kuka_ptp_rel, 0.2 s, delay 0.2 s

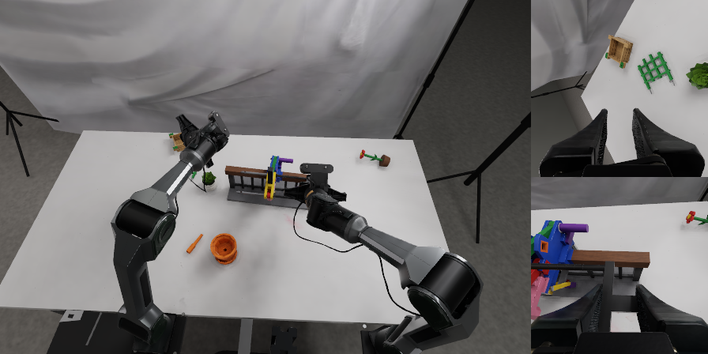R joints 27 96 -64 -52 40 81, 372 -95 192, 72 -1 -69, -3 -100 -2, 33. L joints -18 114 -98 45 65 11, 486 277 232, 51 50 -70, -49 -50 -72, 26. Camera -98 10 910, 57 4 -82, 6 -100 0

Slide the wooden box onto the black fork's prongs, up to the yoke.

R: GRIP(19.0)
L: PTP_REL {A1 4.51, A2 5.30, A3 -3.07, A4 -2.37, A5 -5.99, A6 -11.42}
L: GRIP(26.7)
